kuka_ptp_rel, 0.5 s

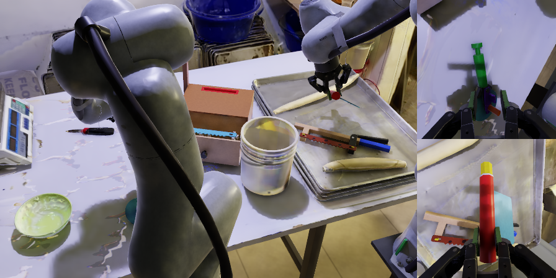R joints 12 10 -6 -123 -23 124 34, 532 -318 172, -7 -35 -94, -20 -91 35, 27. L joints 40 14 -34 -132 -5 123 68, 427 300 103, -33 -25 -91, -78 -47 41, 42. Camera -482 407 966, 74 -22 -64, -29 -96 -1

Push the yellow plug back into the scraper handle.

R: PTP_REL {A1 8.38, A2 12.48, A3 -7.56, A4 3.13, A5 -16.42, A6 -2.68, A7 36.38}
R: GRIP(0.5)
L: PTP_REL {A1 -0.51, A2 1.04, A3 0.92, A4 0.28, A5 0.42, A6 0.12, A7 -1.07}
L: GRIP(42.0)
